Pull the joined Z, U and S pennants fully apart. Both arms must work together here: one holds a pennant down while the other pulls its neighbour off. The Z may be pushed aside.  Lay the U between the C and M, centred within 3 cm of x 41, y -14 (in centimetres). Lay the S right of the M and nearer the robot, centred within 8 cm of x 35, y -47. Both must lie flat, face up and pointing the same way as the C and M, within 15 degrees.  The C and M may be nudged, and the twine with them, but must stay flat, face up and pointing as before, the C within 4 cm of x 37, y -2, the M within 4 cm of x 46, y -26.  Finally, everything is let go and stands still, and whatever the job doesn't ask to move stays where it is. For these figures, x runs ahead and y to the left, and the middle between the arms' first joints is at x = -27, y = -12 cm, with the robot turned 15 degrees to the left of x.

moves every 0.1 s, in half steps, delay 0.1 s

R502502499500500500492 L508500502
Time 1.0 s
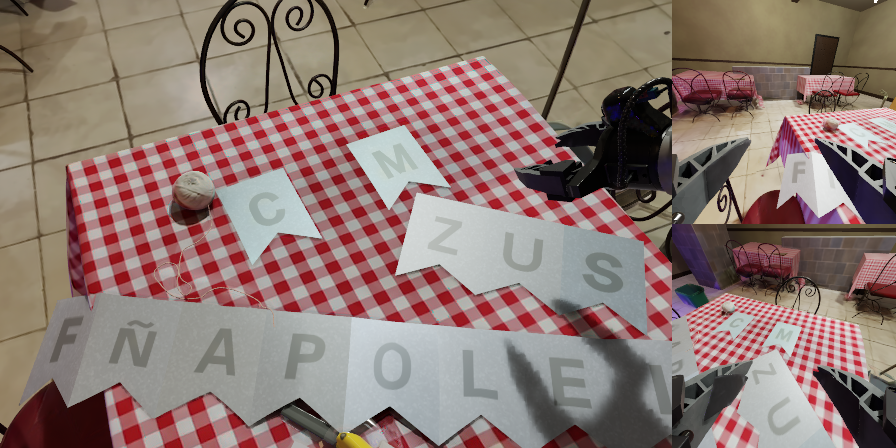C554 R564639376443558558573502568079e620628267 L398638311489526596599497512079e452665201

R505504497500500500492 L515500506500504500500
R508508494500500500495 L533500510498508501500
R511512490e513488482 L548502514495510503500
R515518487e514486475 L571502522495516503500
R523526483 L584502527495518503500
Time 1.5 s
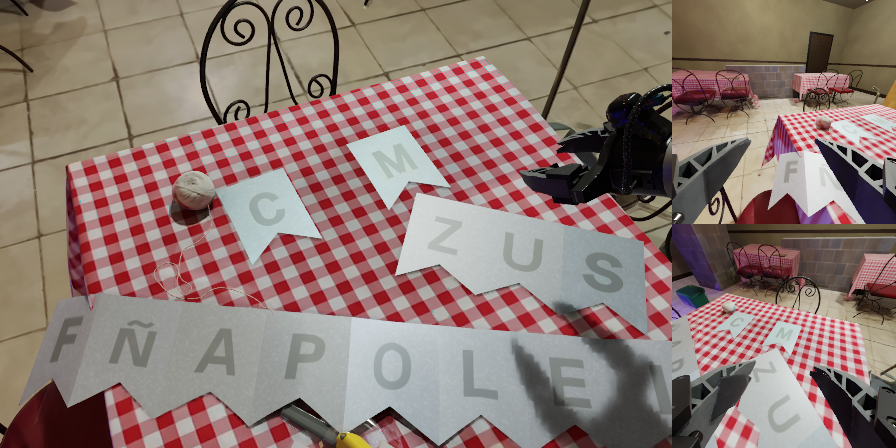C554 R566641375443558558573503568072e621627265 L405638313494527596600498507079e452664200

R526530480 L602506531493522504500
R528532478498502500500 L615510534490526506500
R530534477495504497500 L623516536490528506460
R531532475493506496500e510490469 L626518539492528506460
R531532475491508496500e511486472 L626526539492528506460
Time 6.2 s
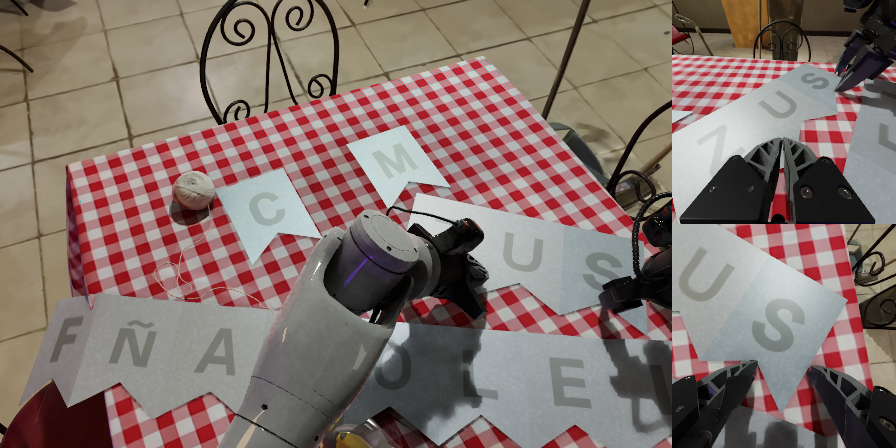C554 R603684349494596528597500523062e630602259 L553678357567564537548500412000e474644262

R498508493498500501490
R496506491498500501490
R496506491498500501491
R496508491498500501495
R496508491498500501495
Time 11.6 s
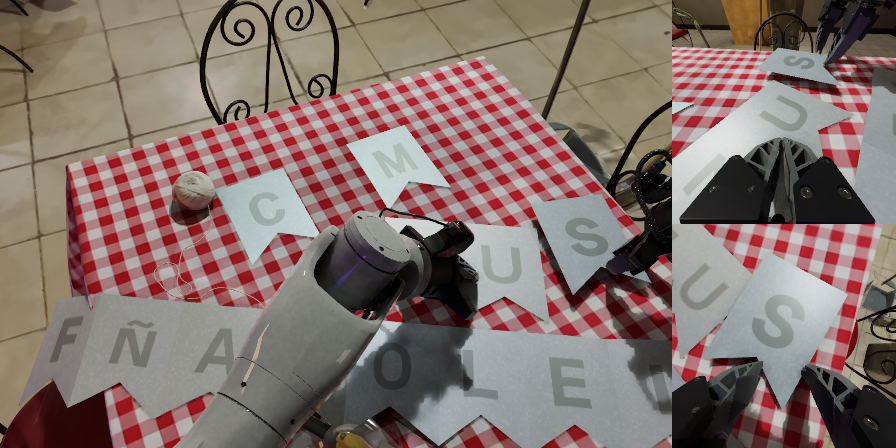C554 R604679366481596522577501564052e624596277 L550682359566565536548500412000e467640267

R517504591499474498505 L457476508
R518504577499478498500e419470602 L447484507
R517504564499482496500e414480590 L449484508
R524494551500486492500 L461484507
R517496539501490494500 L474484506500502498500
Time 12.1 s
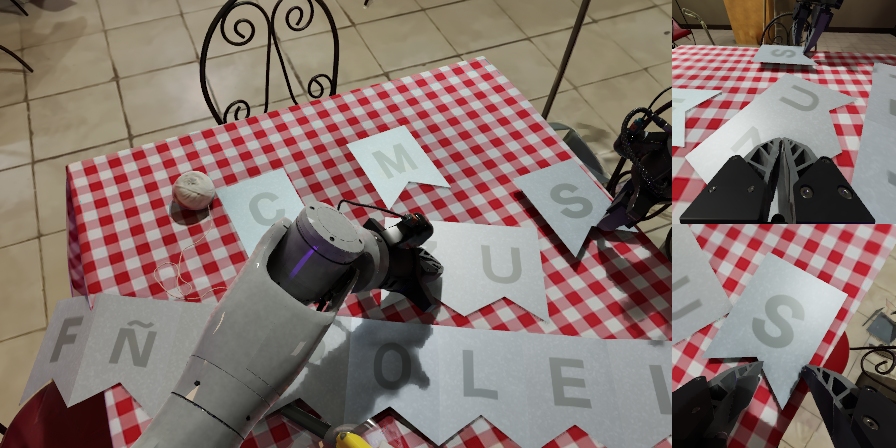C554 R604679385476596517561502579051e608591301 L537680361566566536548500412000e459640266

R513506515 L491482502
R509504506 L501484502
R506500501 L506486499
Re493494504 L508486500
Re495494505 L508486500
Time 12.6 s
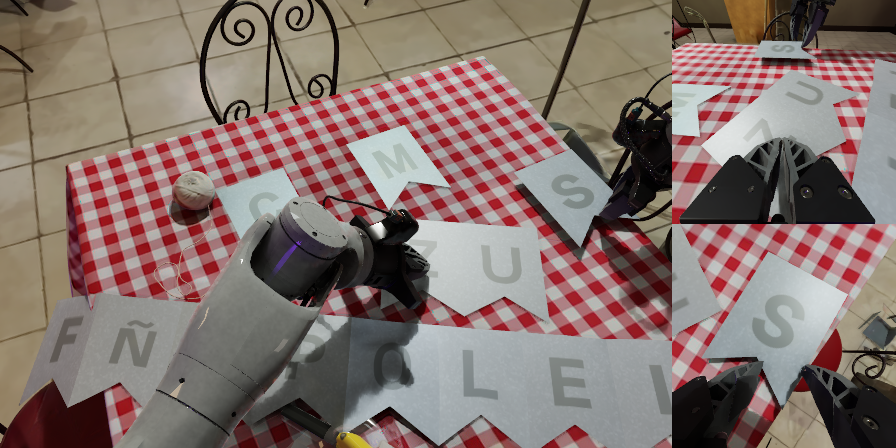C554 R606679388477596516558501581051e601594306 L533680361566566536548500412000e456639266

R508498500 L510486500
L510486500
L506490499
L504494501
hold
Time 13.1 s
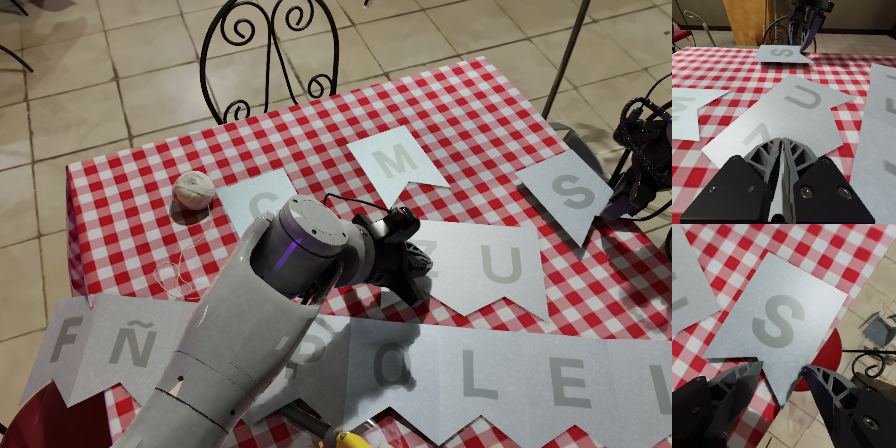C554 R606679388477596516558500581051e601593307 L534678361567565536547500412000e456639266

hold
hold
hold
R498502500
R498504500
R499510498
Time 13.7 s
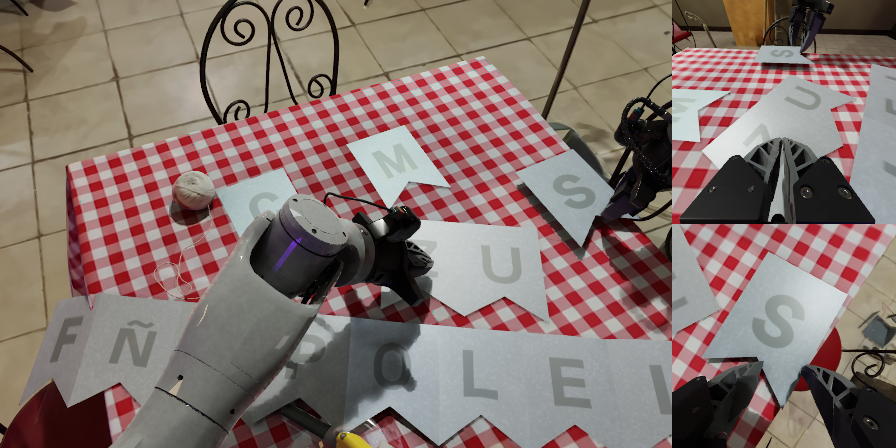C554 R607679389477596516559500581051e601593307 L534678361567565536547500412000e456638266

R500516498500502500500
R501520496
R501520496e487502509
R500514498e485500509
R509508498
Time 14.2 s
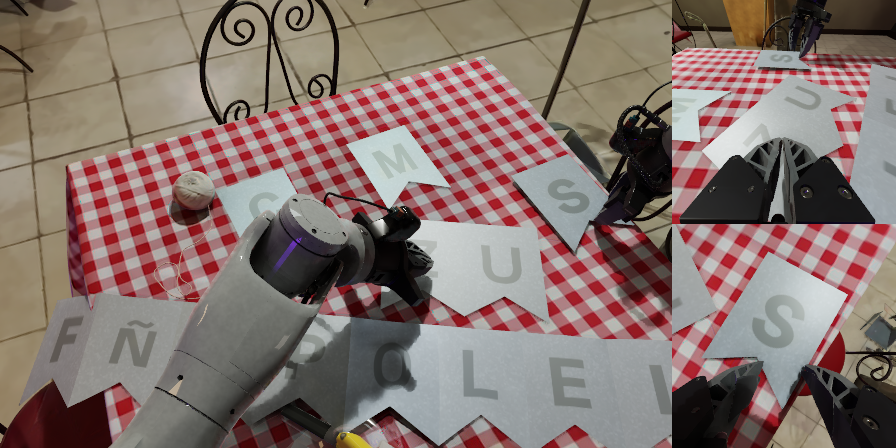C554 R606683388476596516559501580051e600594307 L534678361567565536547500412000e456638266

R504502501
hold
hold
hold
R502498500500500500520
R502494500500500500520
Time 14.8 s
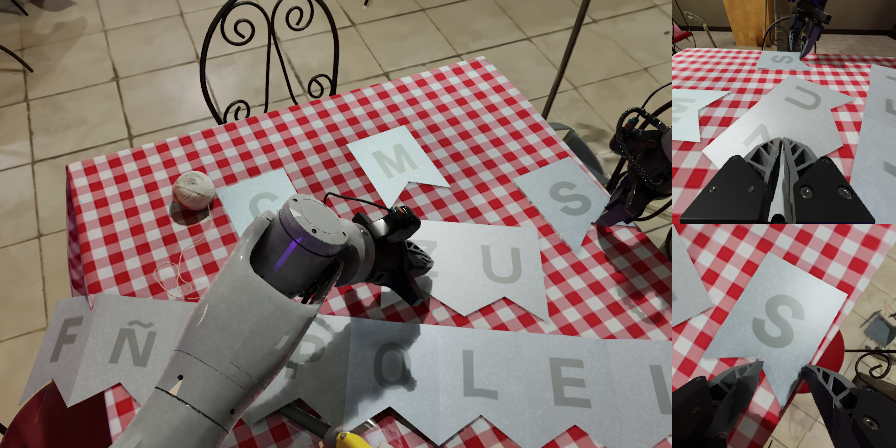C554 R606683388477596516559500581054e599593308 L534678361567565536547500412000e456638267

R500482500498500500513
R498474500
R490474491500504498500
R482478483500506500500
R463482466501512502500
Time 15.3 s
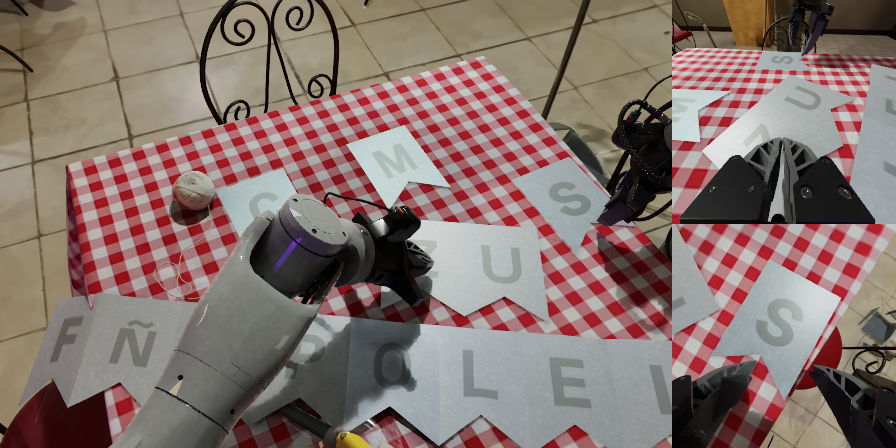C554 R606679387479596516561500579070e602589305 L534678361567565536547500412000e456638267

R453488457501516502500e552456447
R427492437501520504500e564472431
R421492429500526502500
R401492416501528506500
R392490412502530507500
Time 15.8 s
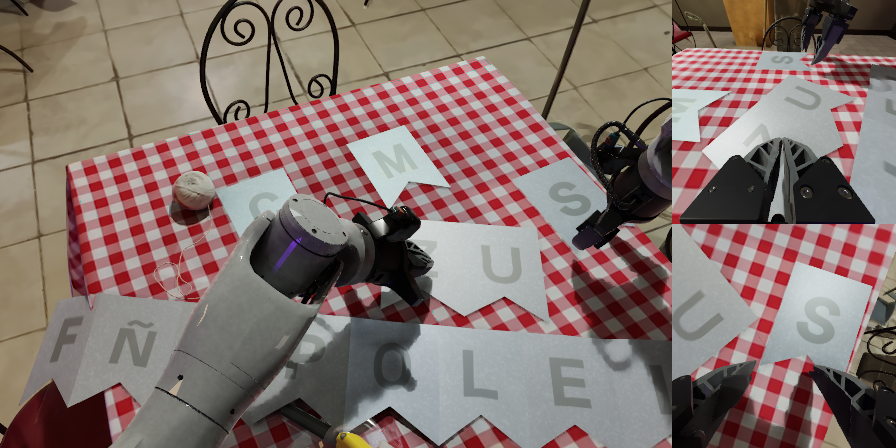C554 R594679373485597520576499565070e616585291 L534678361567565536547500412000e456638267

R397490417502526507500
R406494430501524504500
R446498460501512502500
R478498482
R495498497
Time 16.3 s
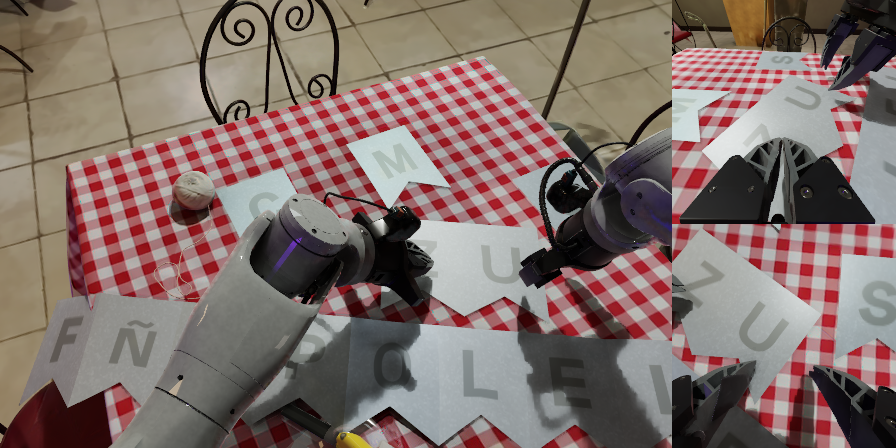C554 R575678358487596524588500548070e624595279 L534678361567565536547500412000e456638267

hold
hold
hold
R496504493498502500500 L500502498
R491508487500504500500 L499506498
R479516476500508500500 L499512494
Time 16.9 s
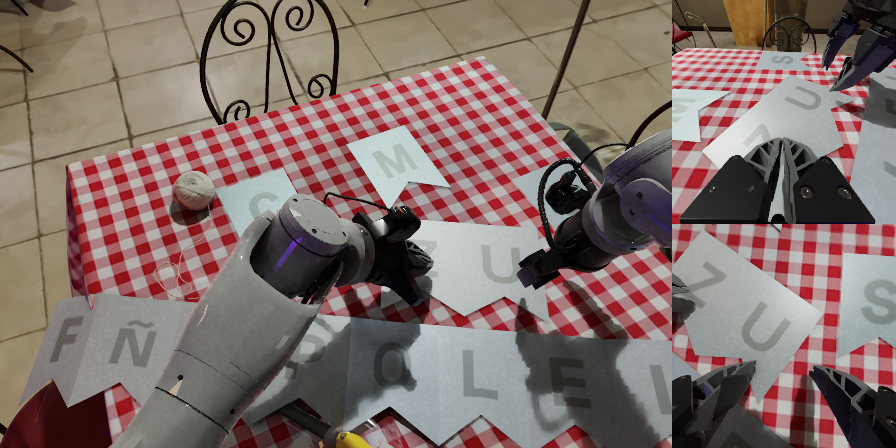C554 R574678357487596524588500547070e624596279 L534678361567565536547500412000e456638266

R469524466500512500500 L498518491
R475526469498508500500 L498520493
R483524477498504500500 L497518495
R494518490 L499516498
R497514495 L498514500
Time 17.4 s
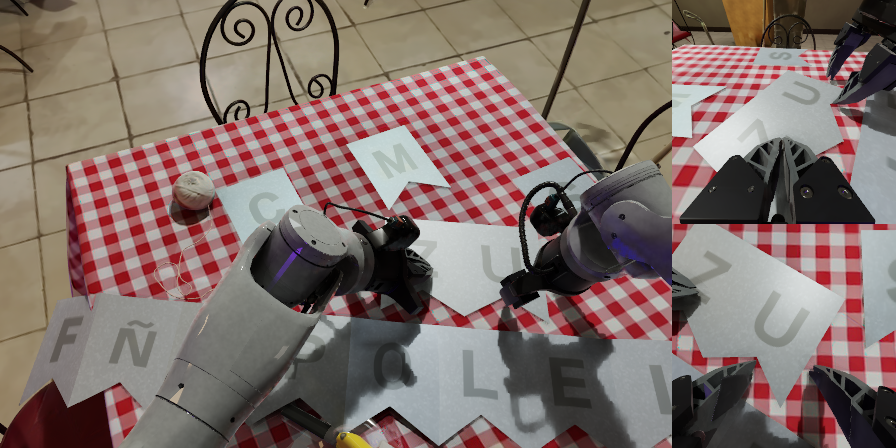C554 R569683351489596525591500540070e624596279 L534681360568564536547500412000e456640265

R500508498 L498512500
R502506499 L500510498
R502506499500500500495 L500510498
R502506499500500500495 L498508500
R503506497498500500490 L498510500
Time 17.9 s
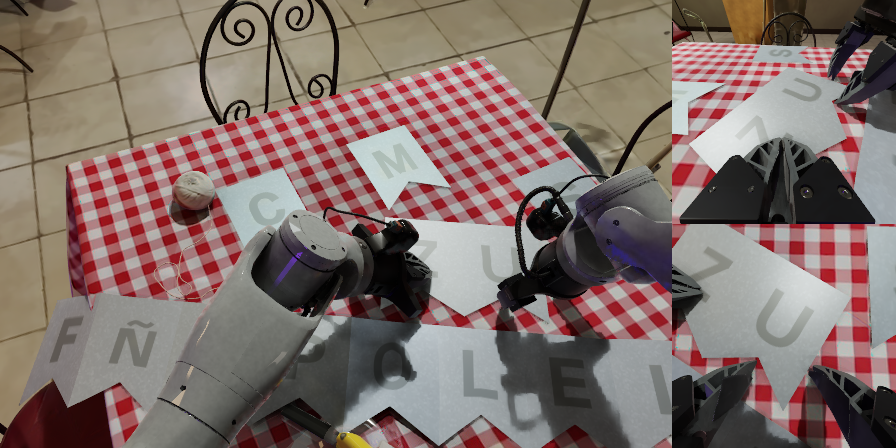C554 R569684351489596526591500541068e624595280 L534683360568564536547500412000e456640265

R503506497498500500490 L499510498
R503506497498500500490 L497510497
R503506497498500500490 L497510497
R503506497498500500490 L497510497
R501504494498500500492 L497510497
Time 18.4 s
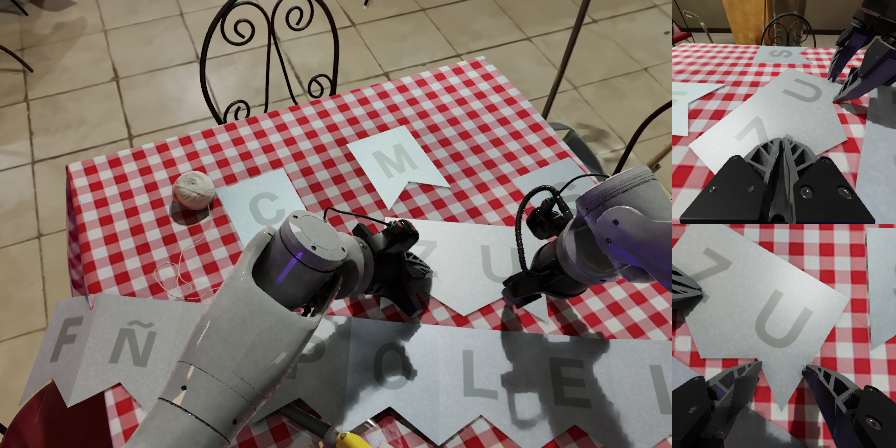C554 R569684352489596526591499541053e624595280 L535683360568564536547500412000e456640265

R501500496498500500491 L497510497
R501498496498500500495 L497508497
R502498499500500500495 L497508497
R503496503500498500495 L497508497
R507496504500496500505 L497508497
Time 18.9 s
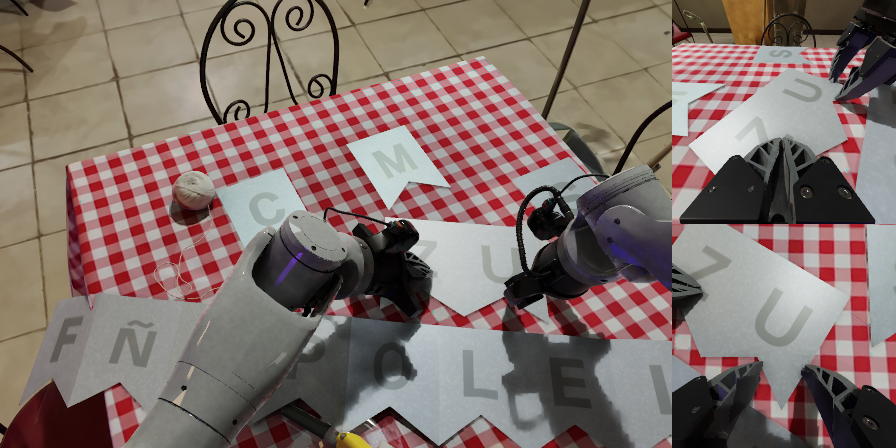C554 R569684351489596525591500541051e624595280 L535683360568564536547501412000e456640265

R513496507500494500500 L497508497
R516496510500494500505 L497508497
R519496513502494500500 L497508497
R519496515502496500500 L497508497
R519496515502496500505 L497508497
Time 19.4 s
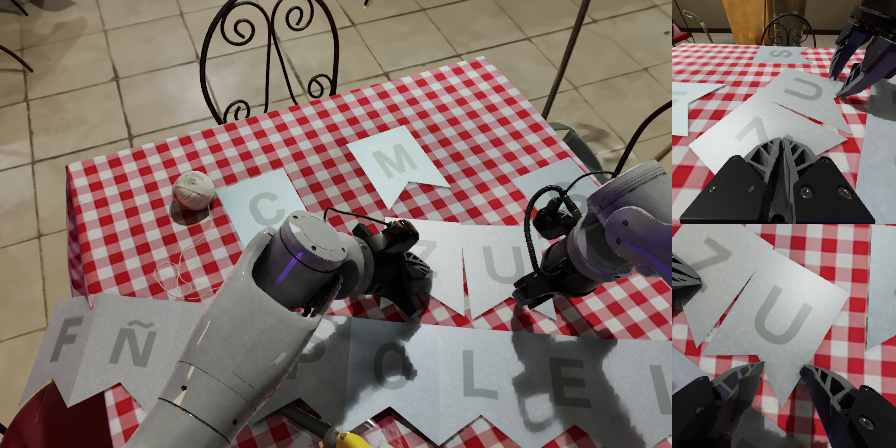C554 R571684351488597523588500547048e625597278 L535683360568564536547501412000e456640265

R519496513 L497508497
R516494512502496500500 L497508497
R506484508 L497508497
R504478507502500500505 L497506497
R500476508 L497496497
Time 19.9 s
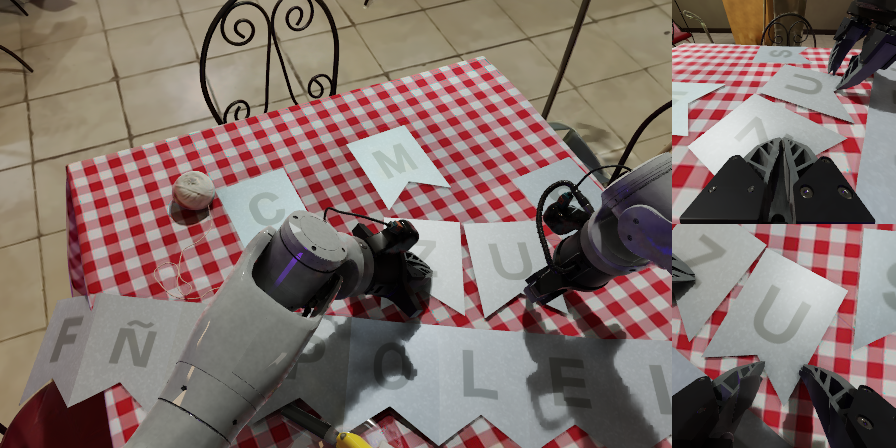C554 R575682353486596523587500550047e625598277 L535683360568564536547501412000e456640265

R500482500 L497486497
R492494500 L487462493
R484502504499496498500 L478438490
R467500519498492500500 L463416485503502497540
R455496532500490500500 L450410475503502497540
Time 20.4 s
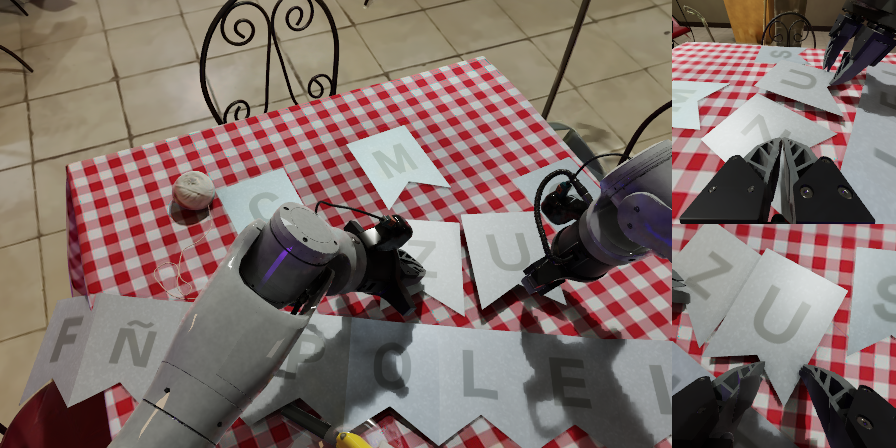C554 R572679355486596523586500551047e624595279 L530677358567566535547499412006e451640264

R438498542500488498500 L428422466504500499540
R426500548500486498500 L418432457504500499540
R412500557500482500500 L399456448502500499534
R407502561500482500500 L393472441503502497519
R402502564500482498500e394448587 L395486443502502499505
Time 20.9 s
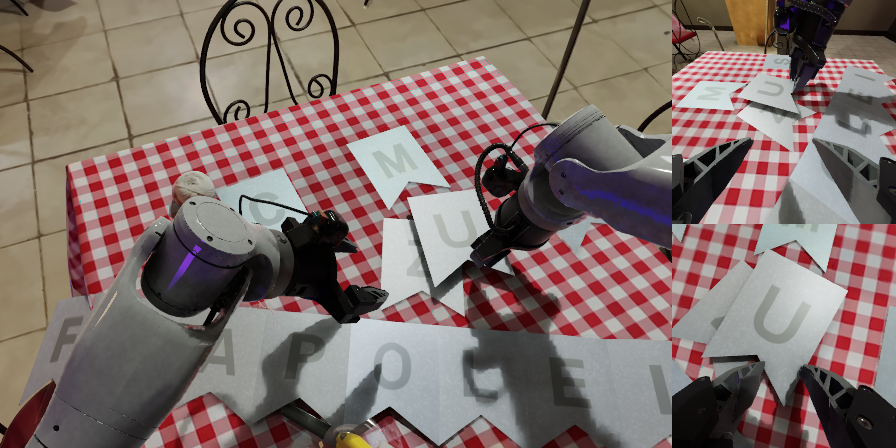C554 R554679366483596521579501561047e611588296 L509664347567565535547499412075e433640255

R400500564500482498500e383450580 L406488448
R407494570503480495500 L426488459
R402496571504480499500 L436490466
R402502564502482499500 L459490475
R405502561500484498500e369502538 L471490485
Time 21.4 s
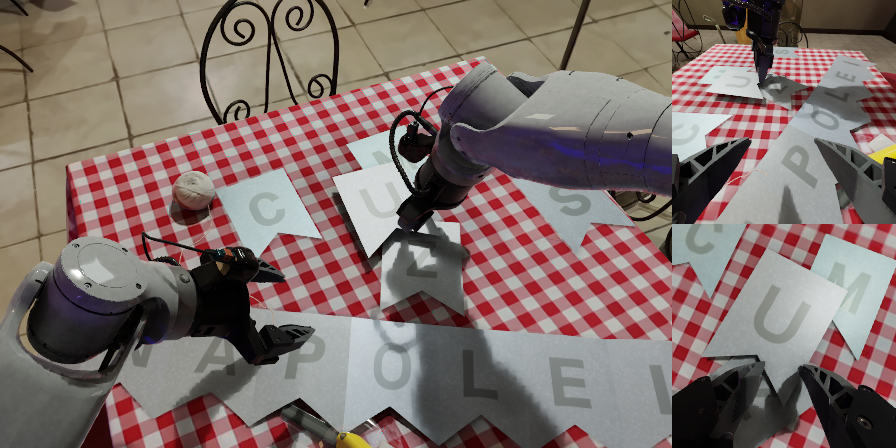C554 R529679382480596518568501573047e584582314 L488664336567565535547499412078e419639241

R417500554500486500500e376504525 L489488493
R434498550503486497500 L496490499
R453500540503490497500 L502490500
R458502529502492499500 L502490500
R477502519 L502490500
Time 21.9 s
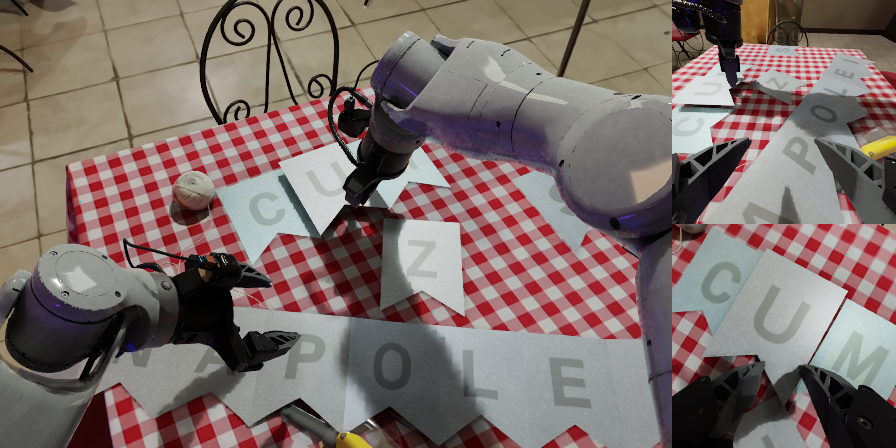C554 R511679393478596515559501581047e559586319 L485663334567565535547499412078e417638238

R487502511 L504490501
R494500507e480496499 L502494500
R495500503e484492498 L502496500
R501496504
R499492504
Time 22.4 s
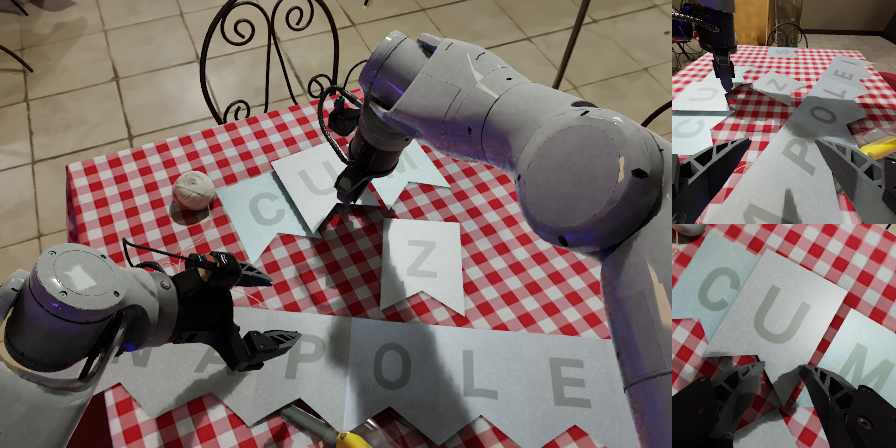C554 R509680394478597515558501581047e553588319 L485663334567565535547500412078e417638238

R497492503
R497494503
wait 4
R500502500
R502504500500500502500
R504508499499502506500
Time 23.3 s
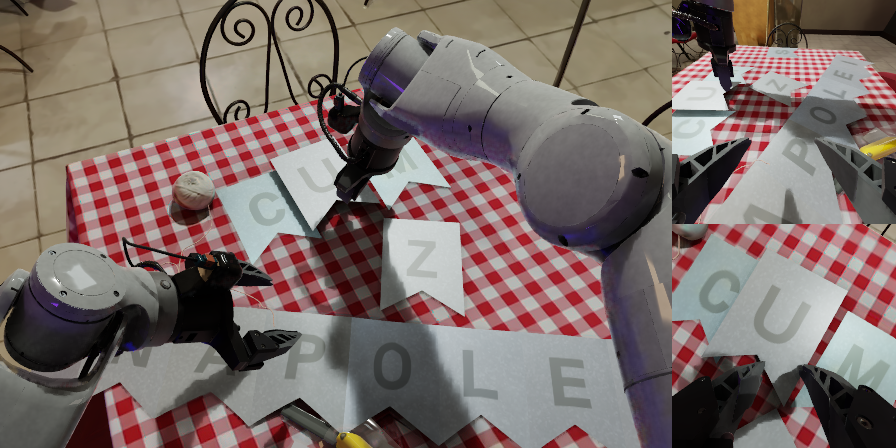C554 R509679395478596515558500581047e553588319 L485663334568565535547500412078e417638238

R507514496496502507500
R508520494495502505500
R505522495
R504516499e490502500
R500514498e488498499
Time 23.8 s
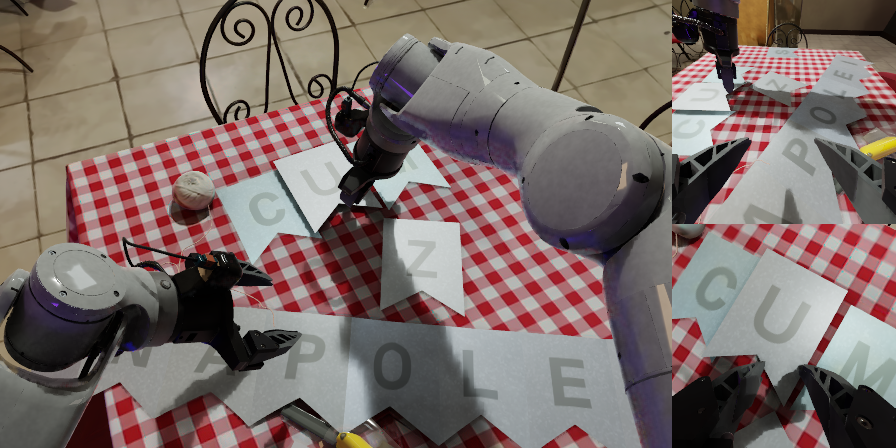C554 R510682394474596514559505581047e554590319 L485662334568565535547500412078e417638238

R508508502
R507502504
R512502503
R515504506
R517504506
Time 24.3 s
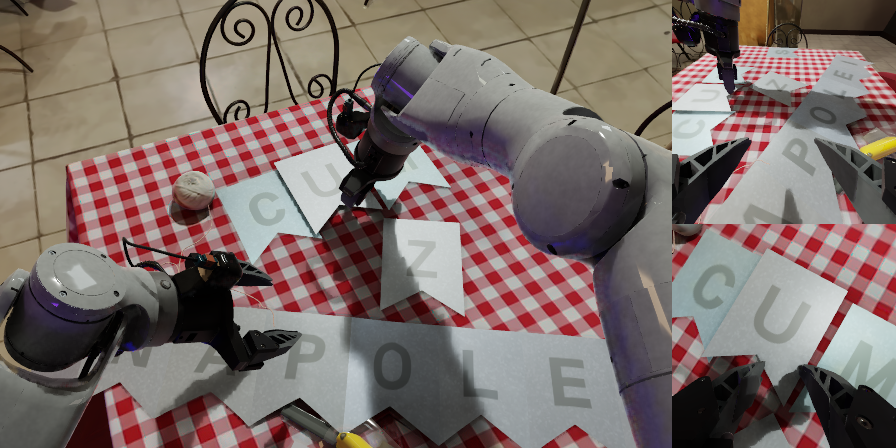C554 R510683395474596514559505581047e552590319 L485662334568565535547500412078e417638238

R519504507
R517504504
R517504506
R510504502500502498500
R506504501503502497500e488488497
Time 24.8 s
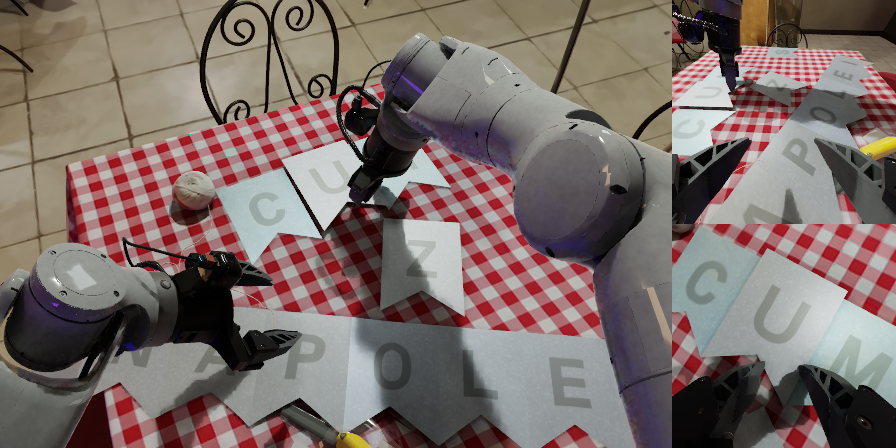C554 R514683396474596514559504581046e553591319 L485662334568565535547500412078e417638238

R503504497501500494500e486484497
R507504498502498490500
R503502497
R501502496
hold
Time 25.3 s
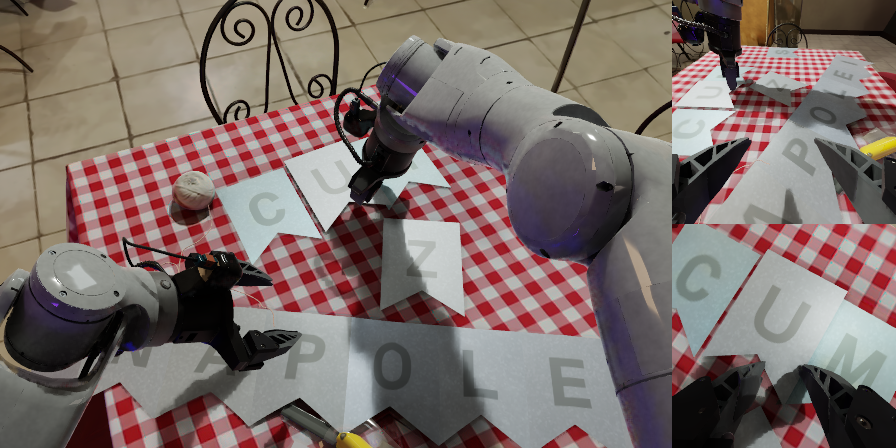C554 R514683397477596516559500581046e551589319 L485662334568565535547500412078e417638238

hold
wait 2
R500500498500502502500
R500498498497502503500
R495498495496502507500
R491498496498502508500
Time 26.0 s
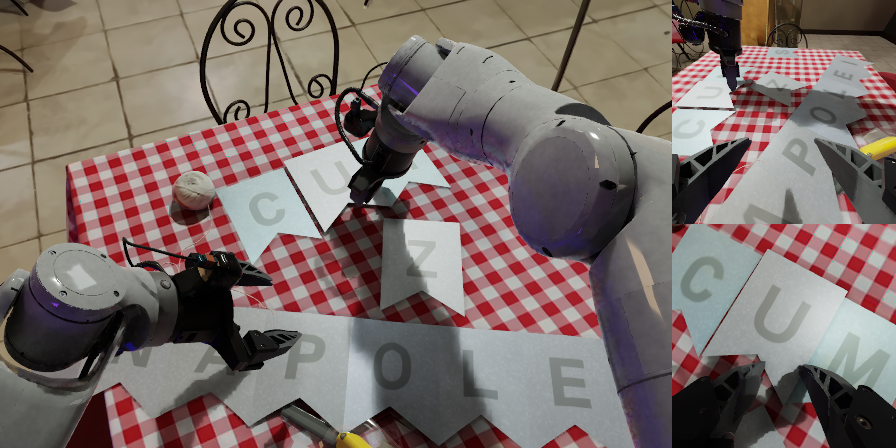C554 R514683396476596515560503580046e552588319 L485662334568565535547500412078e417638238

R484500490
R479498487
R482500487
R487502493
R492502498e486500499
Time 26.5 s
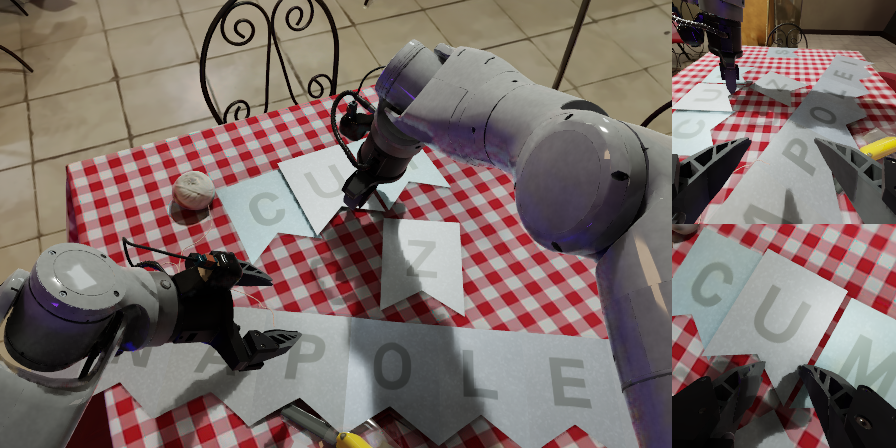C554 R511683394474595514560505580046e552587319 L485662334568565535547500412078e417638238

R494504499e484500498
R501504502
R502504500
hold
hold
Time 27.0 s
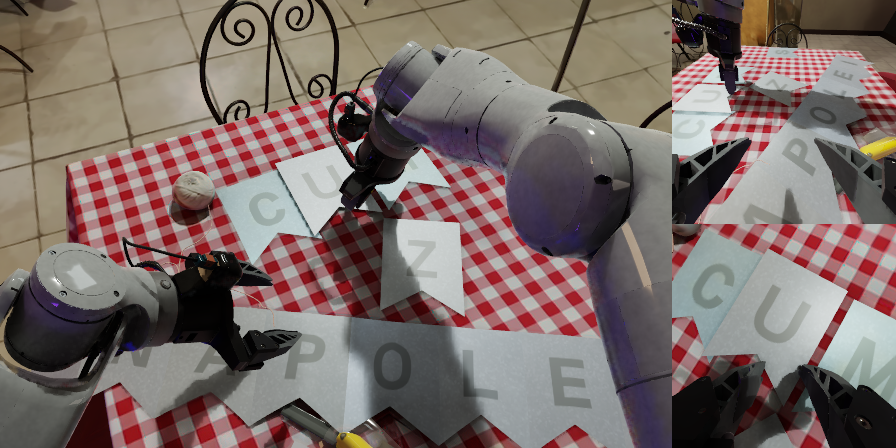C554 R510683394473595514560505580046e551587319 L485662334568565535547500412078e417638238

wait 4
R502502500
R506502501
R509502504
R515502506
R518504509
R520504509
R519504507
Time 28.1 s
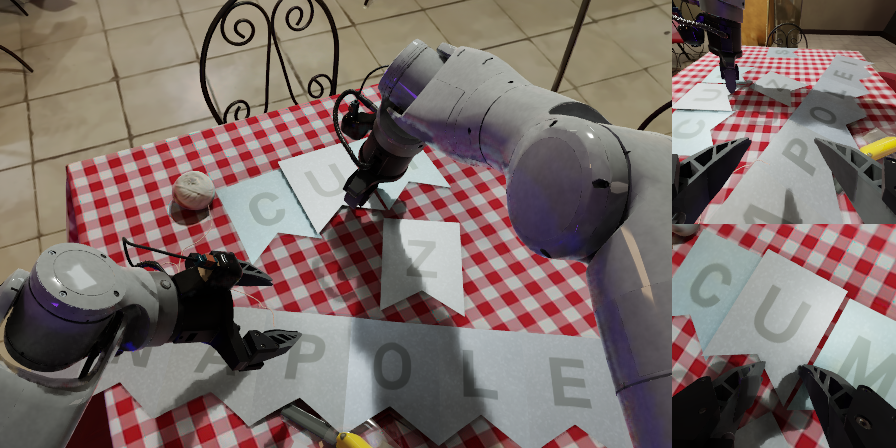C554 R512683395473595514560505580046e551588319 L485662334568565535547500412078e417638238

R519502507
R515502506501500496500
R512504503501502494500
R506502501502502492500
R502502499502500490500e483488496
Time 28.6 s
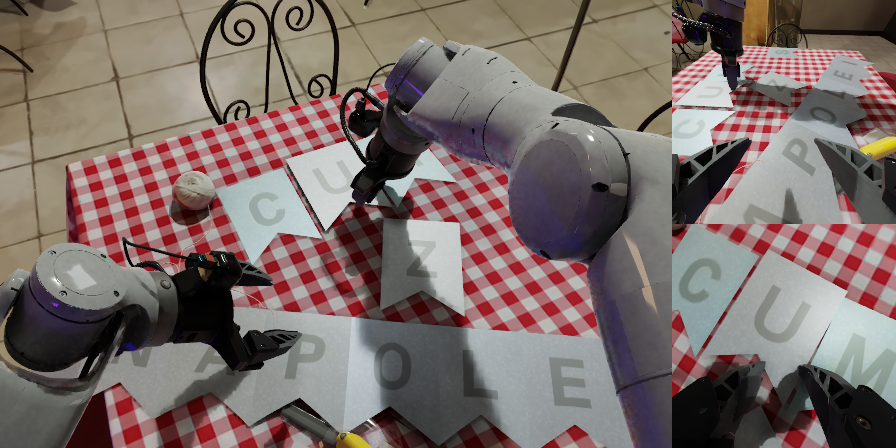C554 R514683396474595515560504580046e551588319 L485662334568565535547500412078e417638238

R501502496501500494500
hold
hold
hold
hold
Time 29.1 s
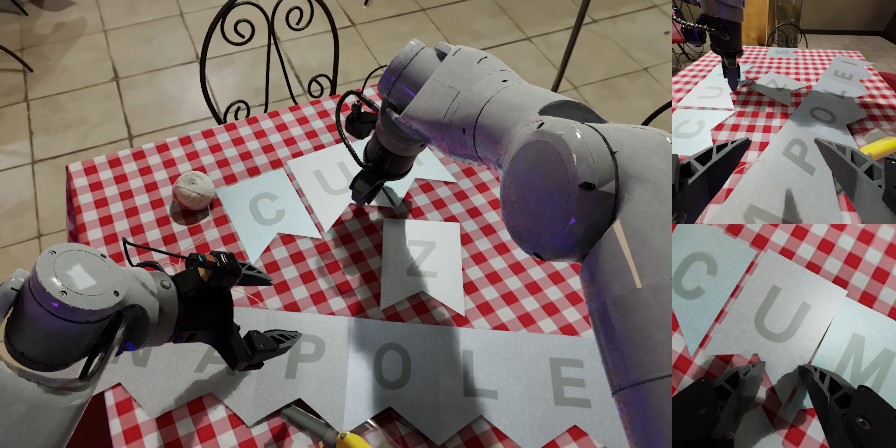C554 R515684396478596517561500579046e549587318 L485662334568565535547500412078e417638238

hold
R498500500500498500500
R496500499
R494500499
R494500499500496500500
R494502499
R496502501500498500505
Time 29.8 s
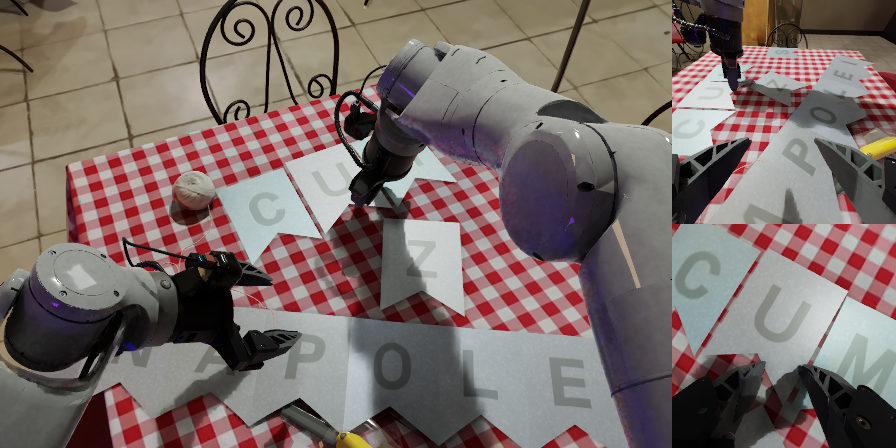C554 R514684396478596516560500580045e549587318 L485662334568565535547500412078e417638238

hold
hold
hold
hold
R500502500500500500514
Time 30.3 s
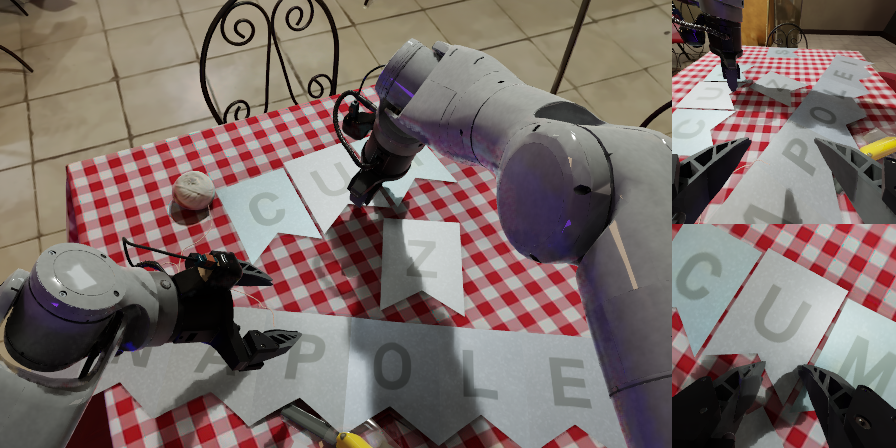C554 R514684396478596516559500581045e549587318 L485662334568565535547500412078e417638238

R500500500500500500507
R500490500
R502480500
R504456499500500500526
R506434501502500500527
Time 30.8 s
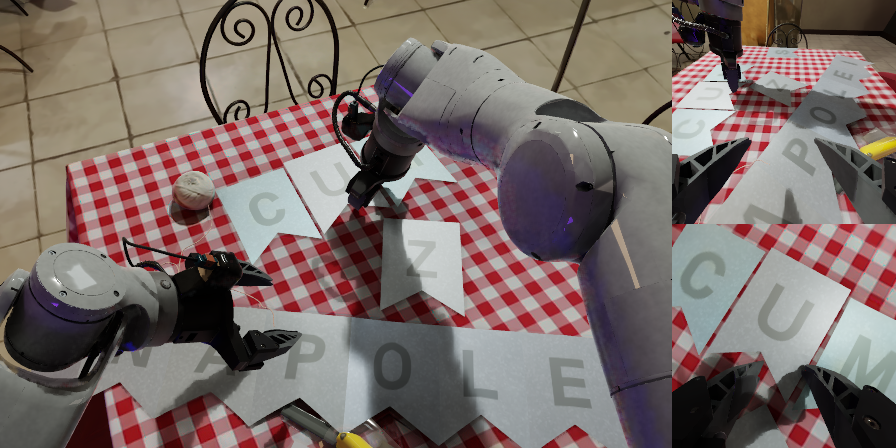C554 R514682395478596515559501581057e549585318 L485662334568565535547500412078e417638238

R517418496504500501516
R526412488
R538422480
R545434476
R543458478
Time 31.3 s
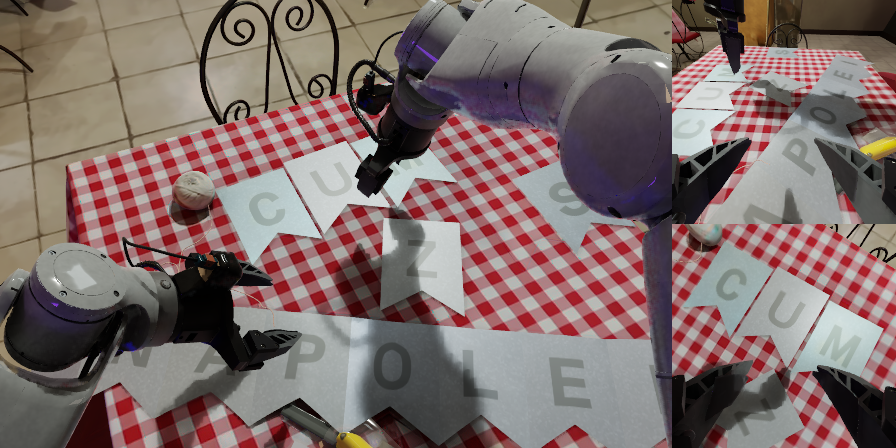C554 R518667391478596515558500581078e555570315 L485662334568565535547500412078e417638238

R533470483
R521484491
R513488497
R506492501
R501494504
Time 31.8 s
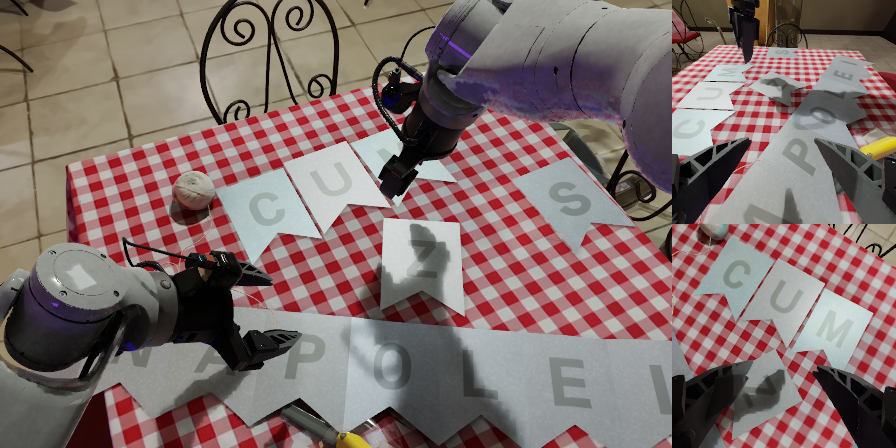C554 R526662386478596515559501581078e562562312 L485662334568565535547500412078e417638238

R501494506
R501494504
R501494504
R499496504
hold
hold
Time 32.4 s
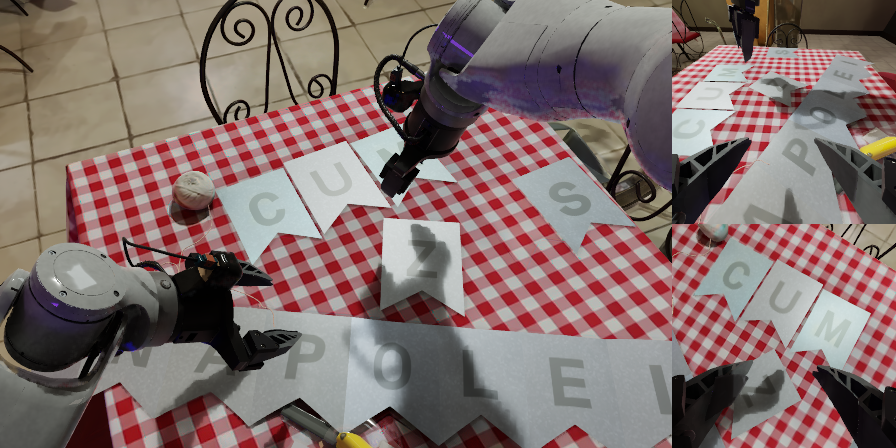C554 R526662387478596516559500581078e562562312 L485662334568565535547500412078e417638238

hold
hold
hold
hold
hold
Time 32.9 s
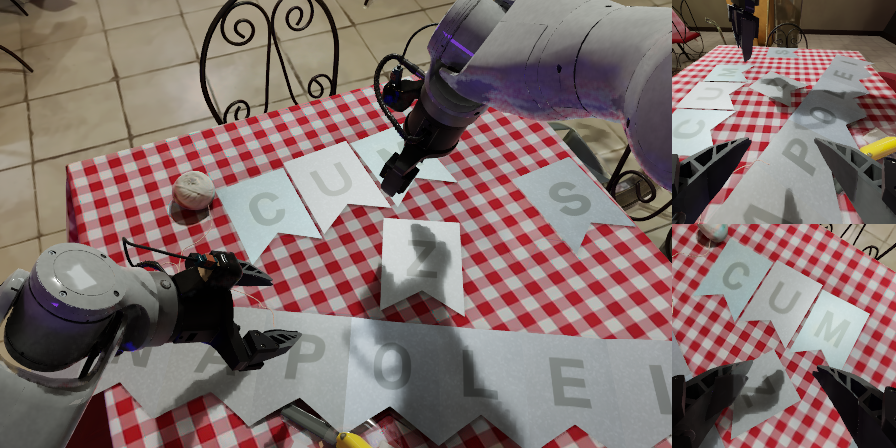C554 R526662387478596516559500581078e562562312 L485662334568565535547500412078e417638238

hold
hold
hold
hold
hold
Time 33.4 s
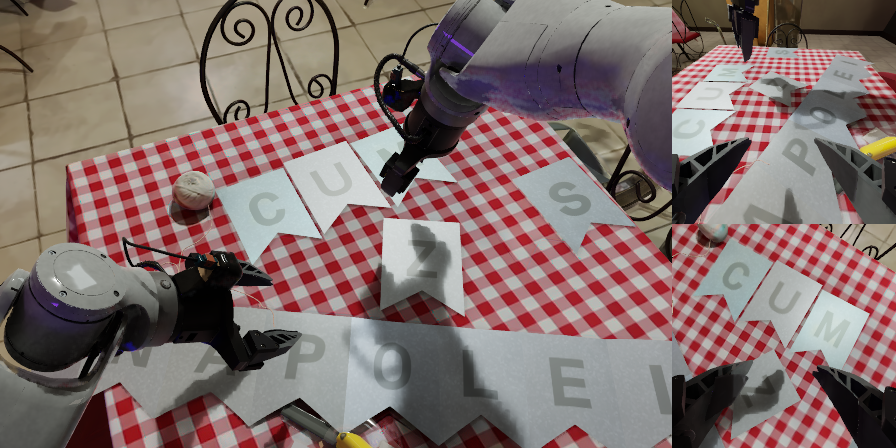C554 R526662387478596516559500581078e562562312 L485662334568565535547500412078e417638238

done
